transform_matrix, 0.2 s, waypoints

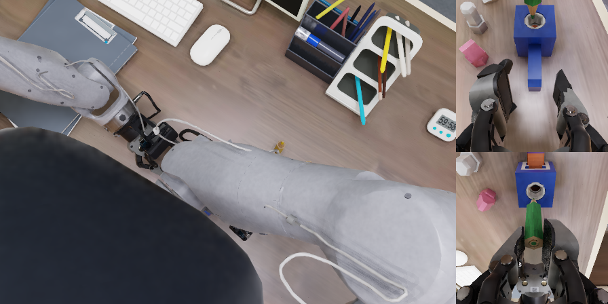R 227 34 138, 0 0 -100, -99 16 0, 19. L 239 119 65, -14 -88 -46, -99 15 0, 41. Camera 194 -44 967, 15 9 -98, 54 -84 0
right matrix: -0.158 -0.988 0.002 0.227 -0.988 0.158 -0.001 0.034 0.000 -0.002 -1.000 0.138; gripper: 0.019
left matrix: -0.071 -0.988 -0.136 0.239 -0.458 0.154 -0.876 0.119 0.886 0.001 -0.464 0.065; gripper: 0.041

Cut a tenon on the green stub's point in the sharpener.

right matrix: -0.155 -0.988 0.001 0.223 -0.988 0.155 0.000 0.032 0.000 -0.001 -1.000 0.130; gripper: 0.000
left matrix: -0.067 -0.989 -0.128 0.239 -0.468 0.145 -0.872 0.119 0.881 0.001 -0.473 0.064; gripper: 0.042
